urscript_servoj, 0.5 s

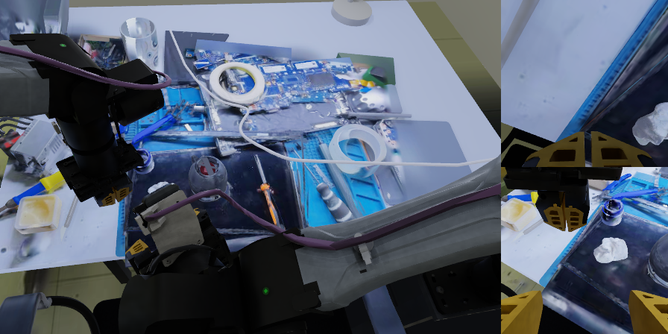R joints 91 122 86 -18 50 46, 119 34 109, 76 40 -52, 46 -89 0, 55. L joints -57 128 106 -72 4 -84, 218 116 54, -10 2 -99, 46 -88 -7, 0. Camera -77 -12 572, 52 -16 -84, -17 -98 9
servoj([1.5880, 2.1236, 1.5027, -0.3067, 0.8668, 0.7944]) # right
rq_move(106) # right
servoj([-0.9863, 2.2402, 1.8424, -1.2491, 0.0753, -1.4675]) # left
rq_move(255) # left

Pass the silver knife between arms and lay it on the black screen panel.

servoj([1.5800, 2.1888, 1.6072, -0.3462, 0.8248, 0.7560]) # right
rq_move(153) # right
servoj([-1.0093, 2.1914, 1.8722, -1.2674, 0.0979, -1.5390]) # left
